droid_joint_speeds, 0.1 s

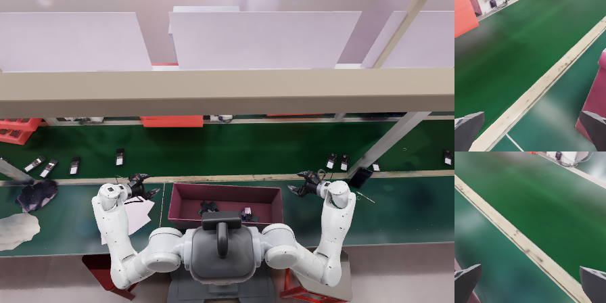R joints -112 -47 138 -111 7 34 85, 339 -374 229, 55 54 -64, 72 -69 3, 80. L joints 103 -51 -131 -112 3 35 -89, 353 342 218, 52 -55 -65, -75 -66 -5, 80. Camera -135 2 1347, 51 -3 -86, -3 -100 1

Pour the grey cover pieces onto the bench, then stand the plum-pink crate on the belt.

[-0.43, 0.67, 0.05, 0.01, 0.80, -0.25, -0.21, 0.00, -0.10, 0.63, 0.36, 0.05, -0.41, -0.06, -0.05, 0.00]
